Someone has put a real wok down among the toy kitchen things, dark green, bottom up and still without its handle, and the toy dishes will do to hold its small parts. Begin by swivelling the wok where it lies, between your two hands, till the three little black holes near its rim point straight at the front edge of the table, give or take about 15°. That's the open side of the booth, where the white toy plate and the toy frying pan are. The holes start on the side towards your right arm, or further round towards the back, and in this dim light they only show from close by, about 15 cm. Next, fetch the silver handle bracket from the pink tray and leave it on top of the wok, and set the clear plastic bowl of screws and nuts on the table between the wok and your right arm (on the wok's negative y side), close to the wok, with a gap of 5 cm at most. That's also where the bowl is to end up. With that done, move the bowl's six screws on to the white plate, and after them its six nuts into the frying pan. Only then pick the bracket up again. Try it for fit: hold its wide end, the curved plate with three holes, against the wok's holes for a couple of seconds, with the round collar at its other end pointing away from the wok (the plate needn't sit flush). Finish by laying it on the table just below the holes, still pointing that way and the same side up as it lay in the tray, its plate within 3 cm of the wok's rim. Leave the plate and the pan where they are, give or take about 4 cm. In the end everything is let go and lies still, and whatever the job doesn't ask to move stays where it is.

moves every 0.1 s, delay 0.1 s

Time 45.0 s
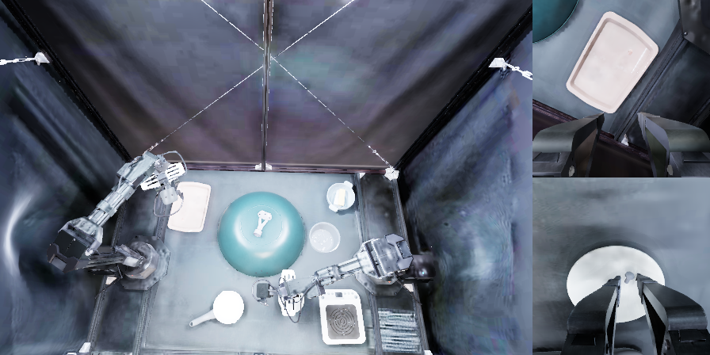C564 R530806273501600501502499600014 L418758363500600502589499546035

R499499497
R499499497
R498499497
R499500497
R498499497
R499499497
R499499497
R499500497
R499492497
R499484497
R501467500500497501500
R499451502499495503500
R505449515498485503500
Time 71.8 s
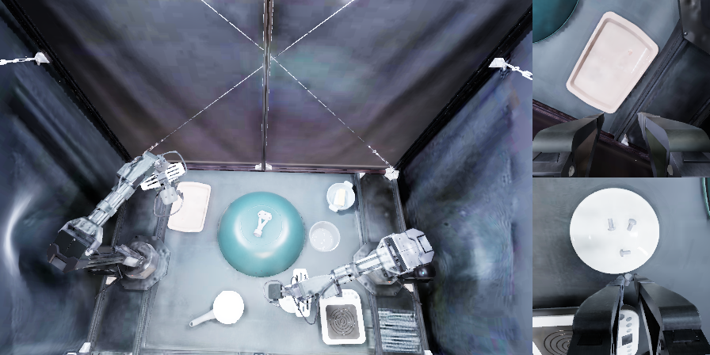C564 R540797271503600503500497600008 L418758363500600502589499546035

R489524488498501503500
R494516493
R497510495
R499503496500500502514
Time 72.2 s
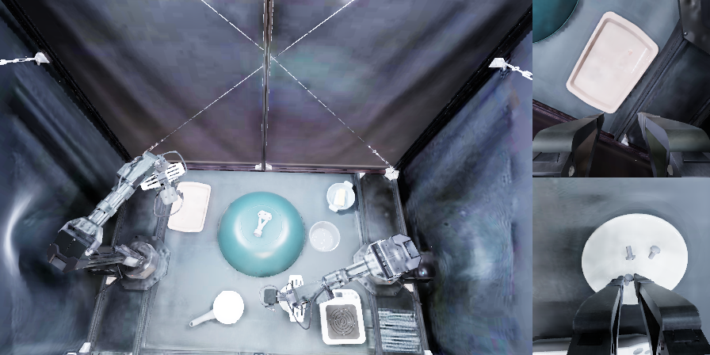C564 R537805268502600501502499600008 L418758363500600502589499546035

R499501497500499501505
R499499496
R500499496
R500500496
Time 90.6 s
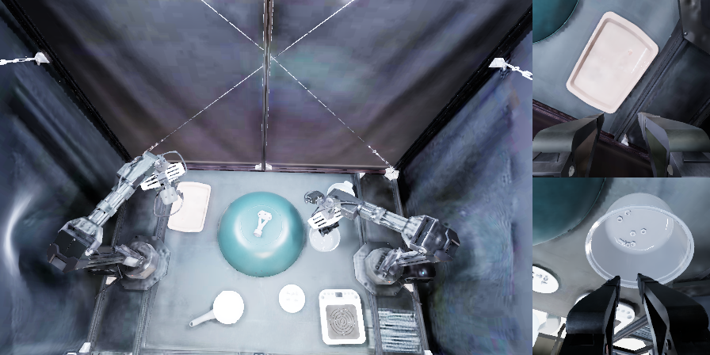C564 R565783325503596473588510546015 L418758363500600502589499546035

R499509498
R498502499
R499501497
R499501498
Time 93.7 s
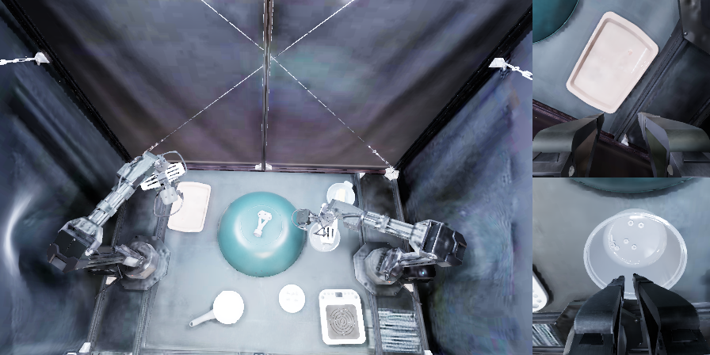C564 R565782325504600491508508599007 L418758363500600502589499546035

R501493500501460510500
R500494500498461510495
R501495501497462511495
R501497501495462510500
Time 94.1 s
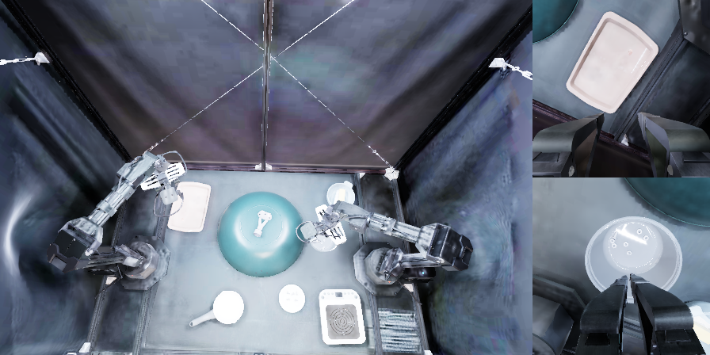C564 R565780324497599490454507589000 L418758363500600502589499546035

R502497500493462510500
R501497500492462509500
R501498500491463509500
R499502500492467508500
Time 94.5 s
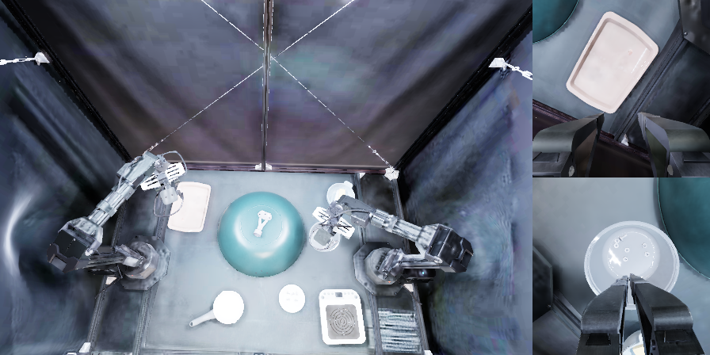C564 R566780324493597479415505553000 L418758363500600502589499546035

R498505499493470507500
R496516496496483505500
R496528493498494502500
R497537489
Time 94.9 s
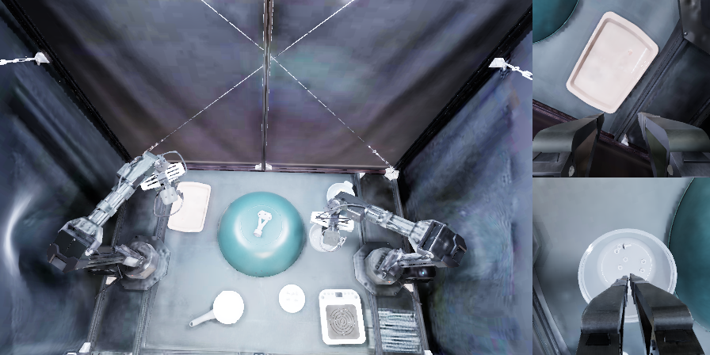C564 R565783323493595470403501524000 L418758363500600502589499546035

R497539486
R497539485
R497539486
R499531490
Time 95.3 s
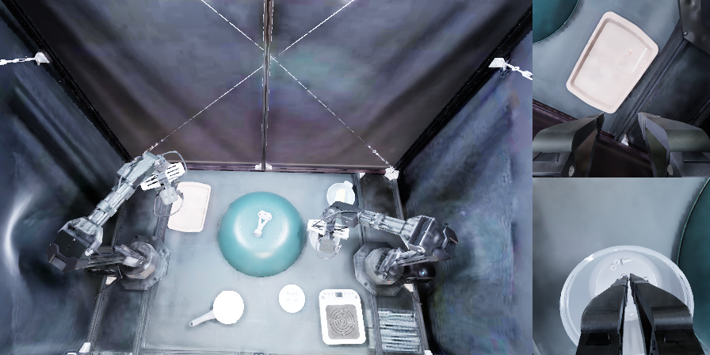C564 R564797319493595470403500524000 L418758363500600502589499546035

R500521493
R501513497
R502509499
R503505502
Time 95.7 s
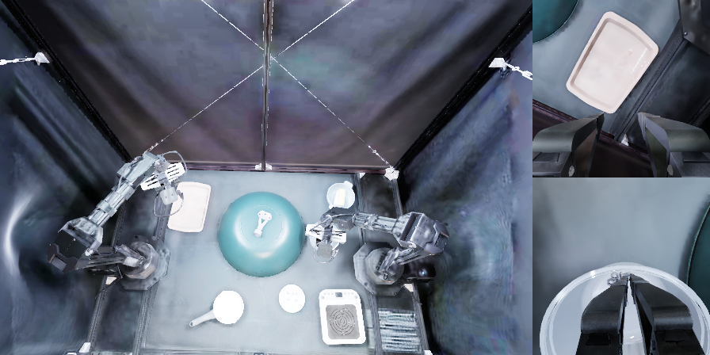C564 R563804318493595470403500524000 L418758363500600502589499546035

R503503504
R505502506
R505501507
R505501508
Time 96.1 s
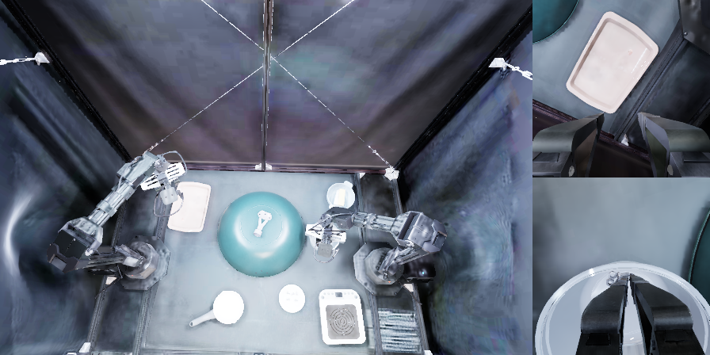C564 R564805318493595470403500523000 L418758363500600502589499546035

R504501508
R502500507
R501500505
R500499504
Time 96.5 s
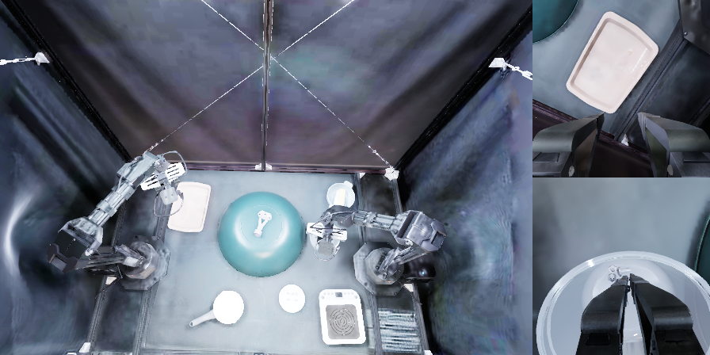C564 R565805320494595469403501523000 L418758363500600502589499546035

R499499503
R499499503
R499499503
R499498503
R500499503
R499498504
R499499503
R500499503
R499498503
R499498503
R499499503
R499499503
R499498504
R499499503
R500499503
R500499503
R500499503
R499499503
R499499503
R500499502
R499499502
R499499502
R500491505
R501483507
R501465513
R502451517
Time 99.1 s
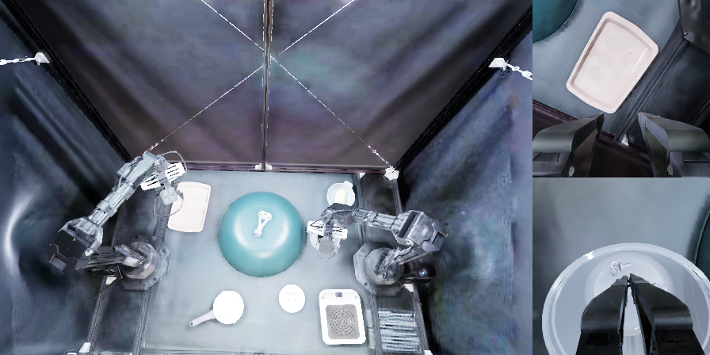C564 R566802321495595468403502522000 L418758363500600502589499546035

R502452516500509499506
R502460513500517496506
R500473508500527493507
R499483504500533491505
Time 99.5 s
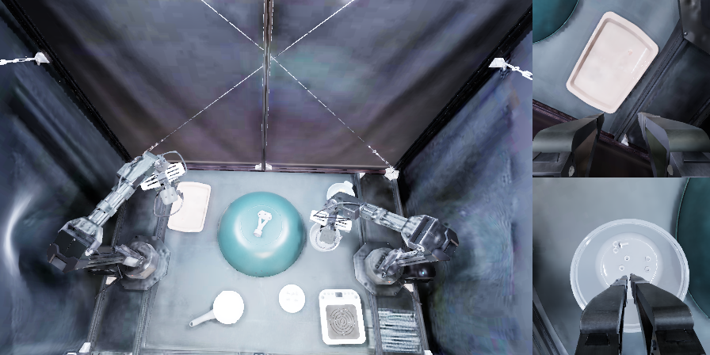C564 R566788325494595468407506536001 L418758363500600502589499546035

R497489502500537490505
R497490502500537490505
R496490501501537491505
R496490500501537491500
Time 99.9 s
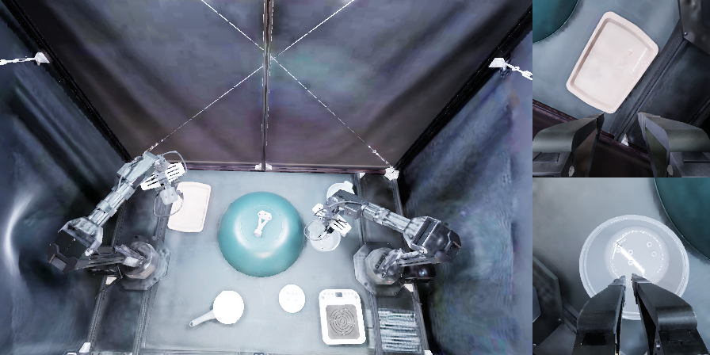C564 R567786326494595470436519574005 L418758363500600502589499546035

R496490500500536491500
R495490500500536490500
R495490500500536490505
R496491499500536490505
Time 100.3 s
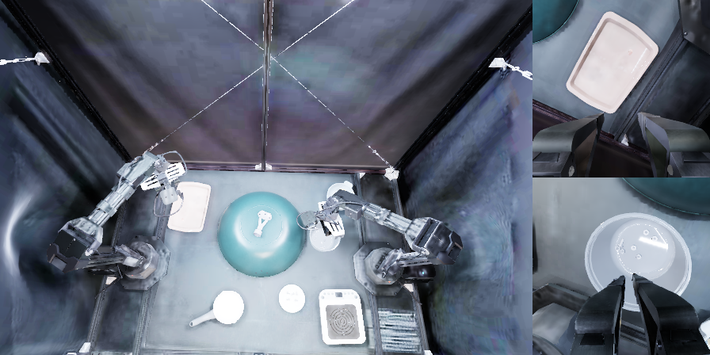C564 R567784326496596472482526595007 L418758363500600502589499546035

R496491499501536490505
R495490500501536490500
R495490500501536491500
R495490500501536491500
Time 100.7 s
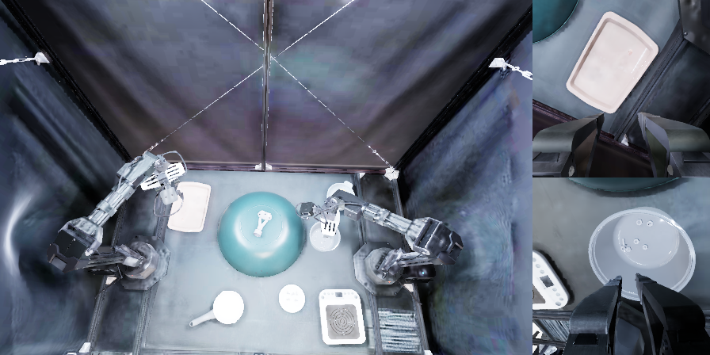C564 R567783325498596473532526591012 L418758363500600502589499546035

R495490501501536491500
R495490501501536491500
R495489500501536491506
R495490500500536490506
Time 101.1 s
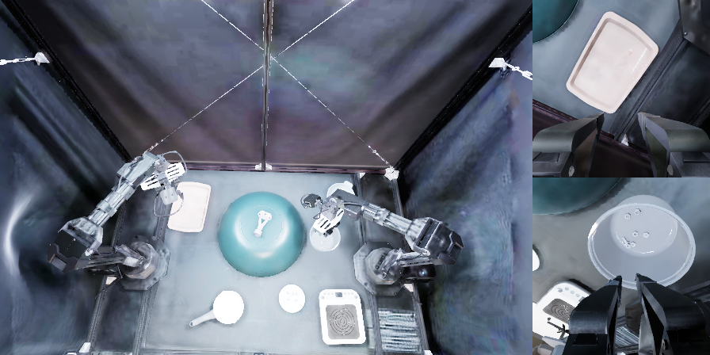C564 R566781325500596474574517564014 L418758363500600502589499546035

R496497500500530492505
R496505501501524494500
R497515501501514497500
R498524499501505498500
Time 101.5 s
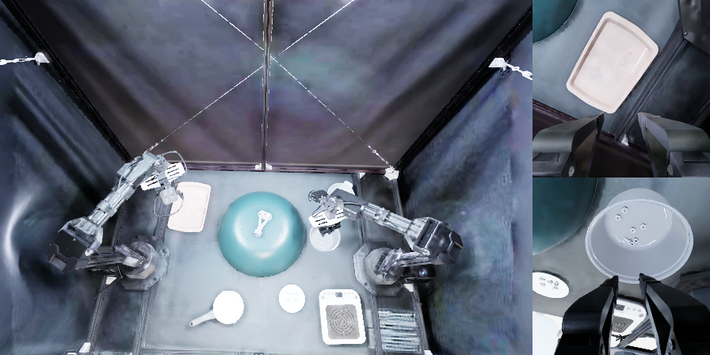C564 R565781325501596474594508533019 L418758363500600502589499546035

R499518499
R499508499
R500503499
hold
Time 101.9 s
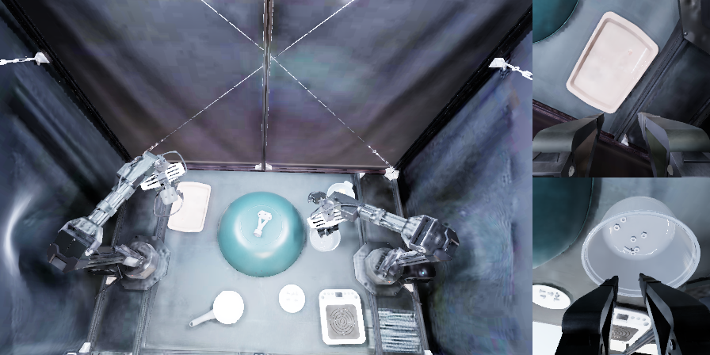C564 R565786325501597474595507531019 L418758363500600502589499546035

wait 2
R501499498500495501500
R500497497499489502500
R500493498499478504500
R500489498500469506500
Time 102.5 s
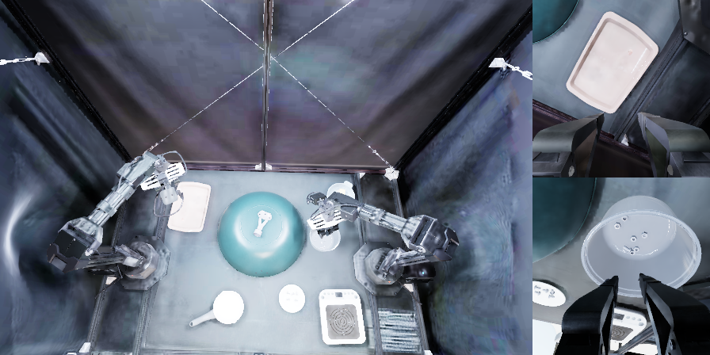C564 R565786324502596473592509539019 L418758363500600502589499546035

R498486499500464507500
R497484499500463508500
R497484500500462508500
R497483500500462508500
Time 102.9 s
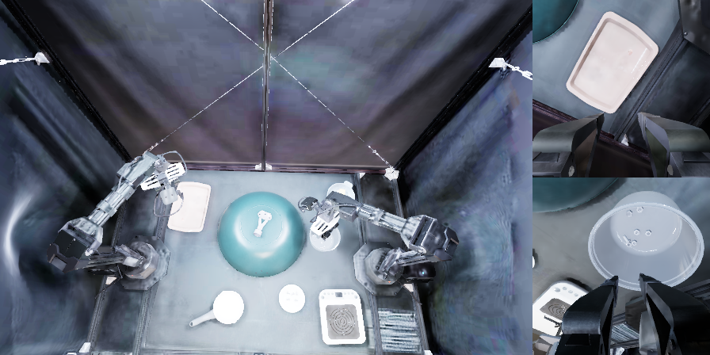C564 R566783323506596473565517574019 L418758363500600502589499546035

R496491500501469508500
R496501500501476507500
R496511501501487505500
R498519500501494502500
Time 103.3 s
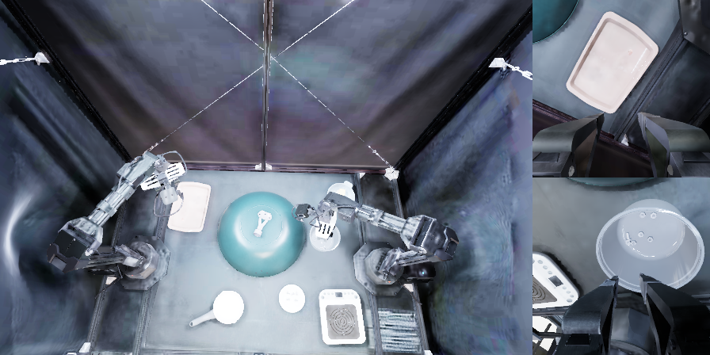C564 R565782323508596475533521592019 L418758363500600502589499546035

R500515500
R500507500
hold
hold
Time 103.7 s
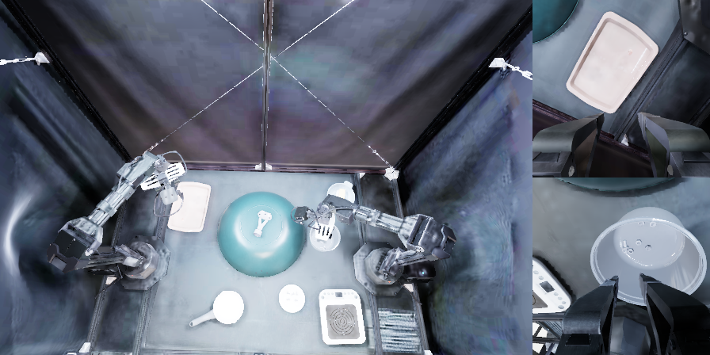C564 R565786323508597476531521593019 L418758363500600502589499546035

hold
R500499499501493501495
R500497500502488502495
R501493501505477505492
R501489503507468507494
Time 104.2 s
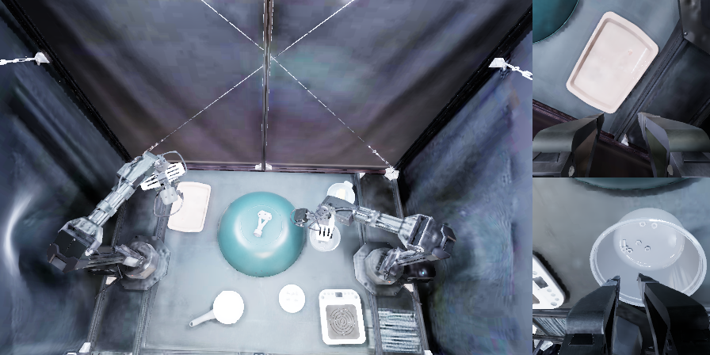C564 R565786323509597478520520596015 L418758363500600502589499546035

R501486503509463509495
R501486503509461510500
R501487503506461510500
R502489503504461510500
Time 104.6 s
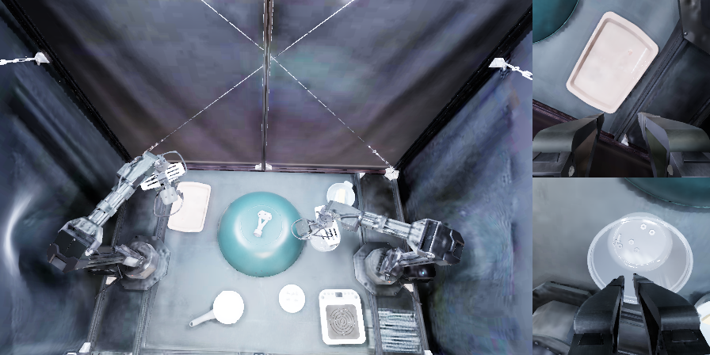C564 R566783324507599490471512595007 L418758363500600502589499546035

R501491503501462510500
R501492502498463510500
R502494503494464510495
R503495503491465510495
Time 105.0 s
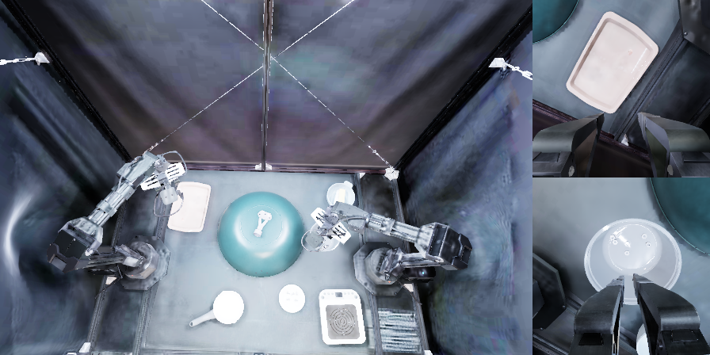C564 R565780324499599490426506567004 L418758363500600502589499546035

R503496503489466509500
R503497502487466507500
R500503500488471506500
R499508499490476505500
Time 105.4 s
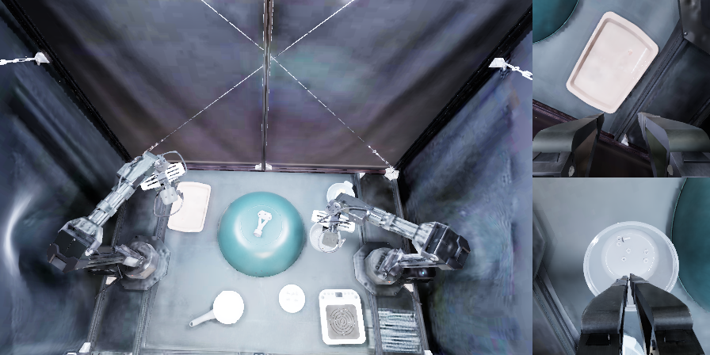C564 R567780324497597475403504525000 L418758363500600502589499546035

R498519495494487504500
R498529493497496502500
R499536489
R499538487
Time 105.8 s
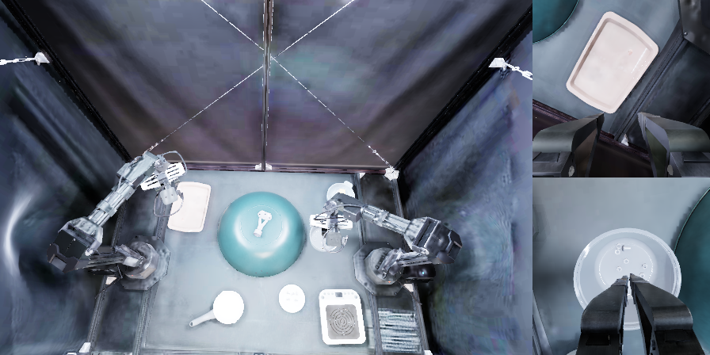C564 R566787323497595469400500508000 L418758363500600502589499546035

R499538486
R499538486
R499528490
R501519493
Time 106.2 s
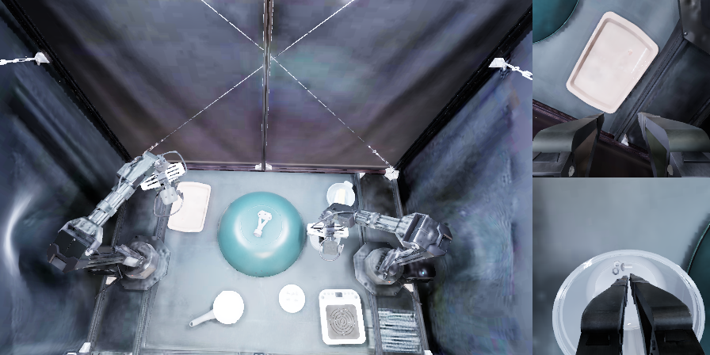C564 R565800319497595469400500508000 L418758363500600502589499546035

R502511498
R502507500
R503505502
R503503504
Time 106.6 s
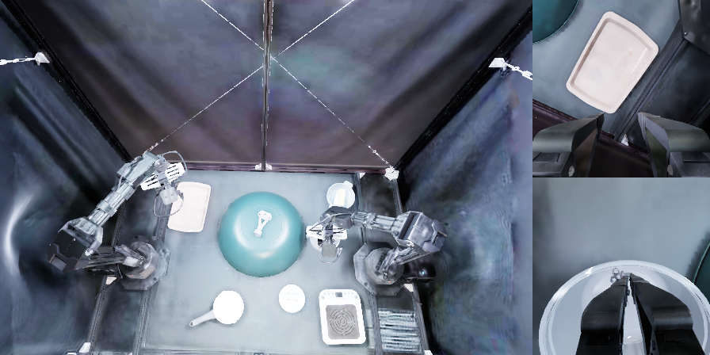C564 R565804318497595469400499508000 L418758363500600502589499546035

R504503506
R503503508
R505504509
R504503511
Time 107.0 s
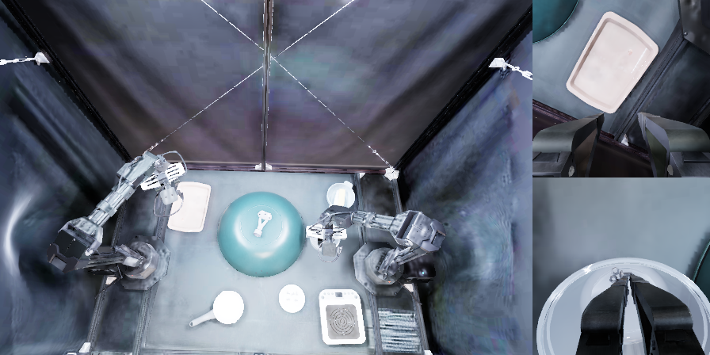C564 R565804318497595467400499507000 L418758363500600502589499546035

R505502509
R502500506
R500499504
R500499504
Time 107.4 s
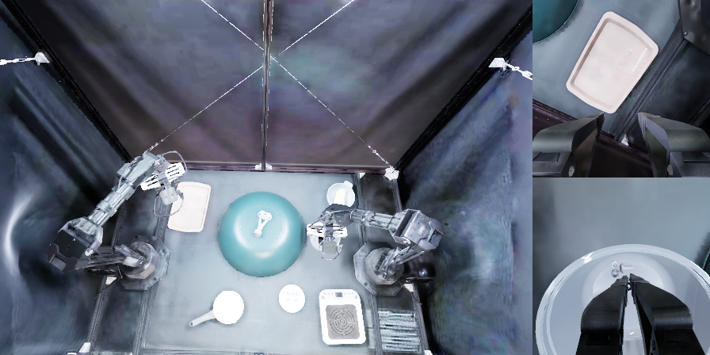C564 R566805320498595468400500507000 L418758363500600502589499546035

R499498504
R500499503
R500498503
R500499502
R500499502
R500499502
R500499502
R500499502
R500499502
R500499502
R500499502
R500499502
R500499502
R500499502
R499498503
R500499502
R500499502
R499499502
R500499502
R500499502
R499498502
R500491505
R500483507
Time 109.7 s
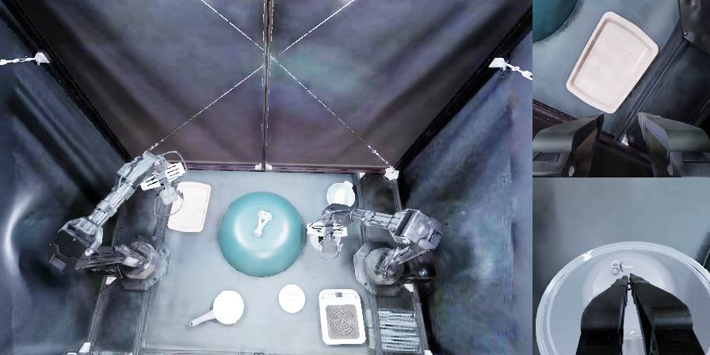C564 R566805321498595467400501508000 L418758363500600502589499546035

R500465513
R501451518
R500451517502510499506
R500459513502517496506
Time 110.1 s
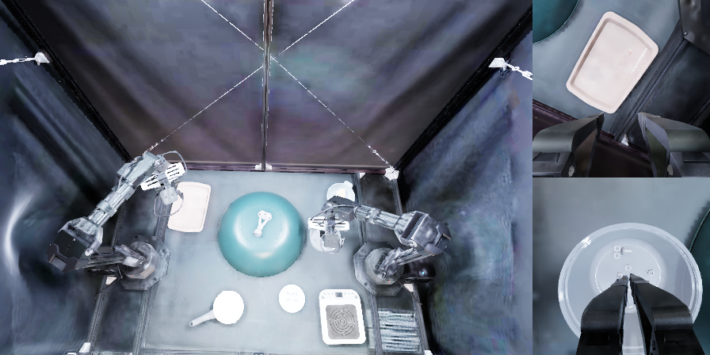C564 R567794324499594467400502509000 L418758363500600502589499546035

R499472507502526493507
R499482504502533491505
R498488502503537491505
R497490501503538491505
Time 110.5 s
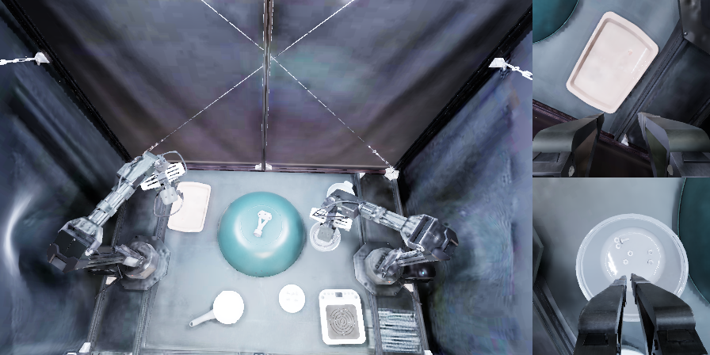C564 R567786326499595469410512542003 L418758363500600502589499546035

R496490500503537491505
R495490499503537490500
R495489499503537490500
R496490499503536491500
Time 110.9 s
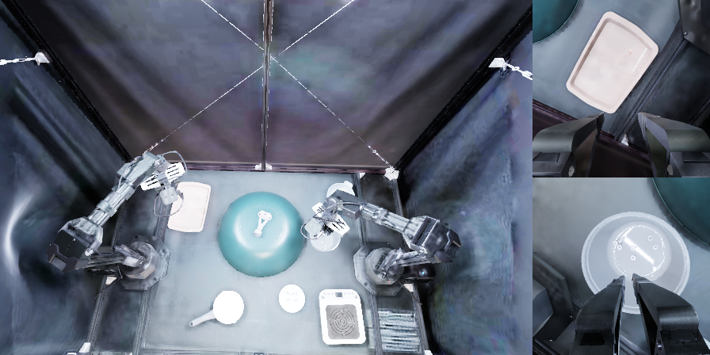C564 R567785326500596473444522580006 L418758363500600502589499546035

R496489500503536491505
R496489499503536491505
R496489499503536490505
R495489499503536491500
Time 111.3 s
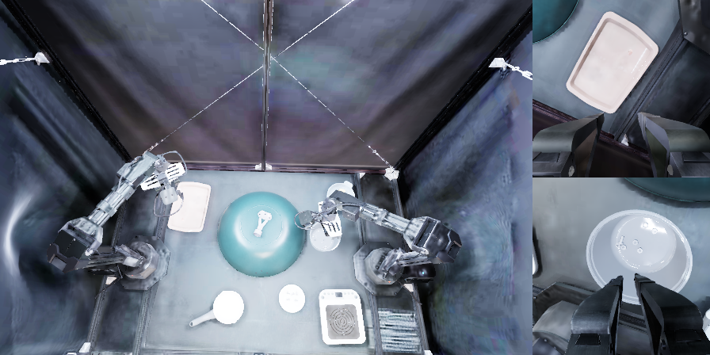C564 R567783326502597475491525596011 L418758363500600502589499546035

R495489500503537491500
R495489499503537491500
R496490499503537490500
R495490500504536490500
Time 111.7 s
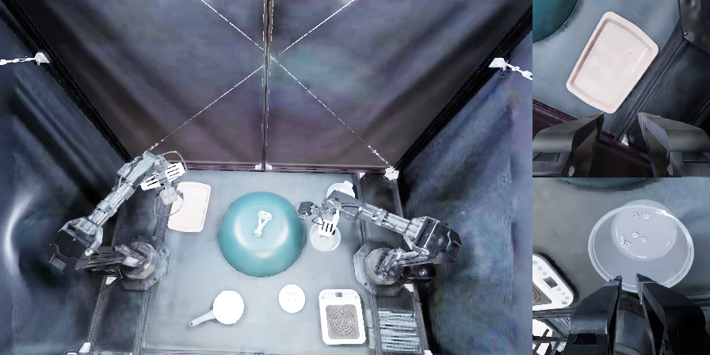C564 R567781325505597476541520589012 L418758363500600502589499546035

R496498500503530492505
R496506500502524494505
R497516501502513497500
R498522500501505499500
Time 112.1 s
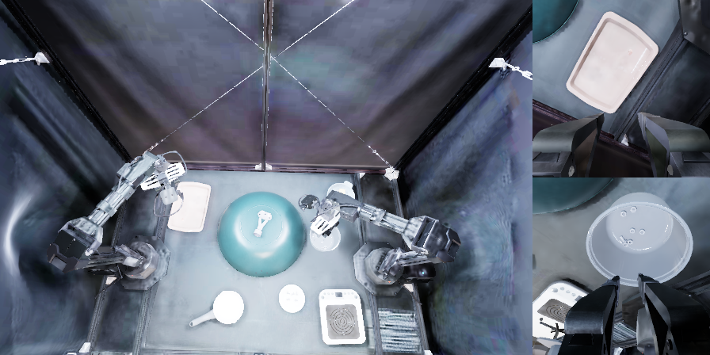C564 R566781325507597477571511569017 L418758363500600502589499546035

R499517499
R499508499
R500502499
hold
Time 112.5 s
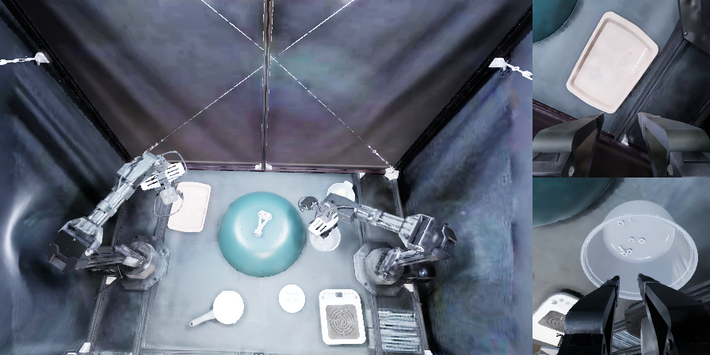C564 R566786325507597477573510567017 L418758363500600502589499546035

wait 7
R500499500501494501500
R500497500502488502500
R500494500503475505495
R501491501505466506495
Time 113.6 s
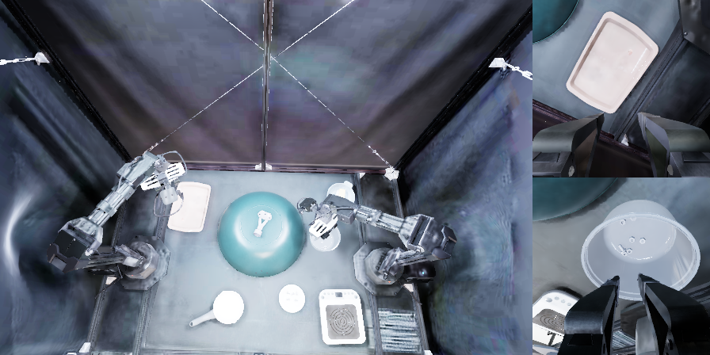C564 R566786324509597478566511574016 L418758363500600502589499546035

R501489502506461507494
R501489502507459507500
R500489502506459508500
R501490502505459508500
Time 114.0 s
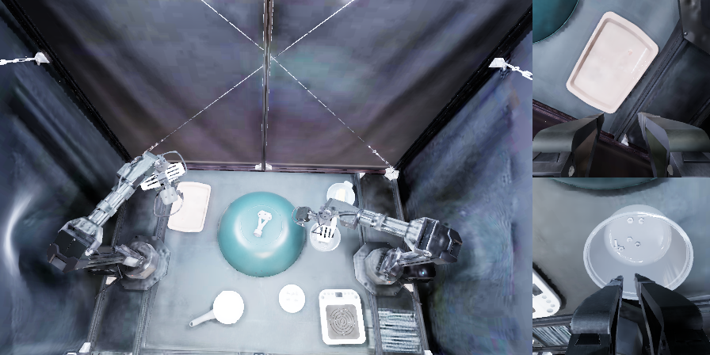C564 R566783325508599488522510597010 L418758363500600502589499546035

R501491502503459508500
R501491502502459508500
R500493502500460508500
R500494501498460509500
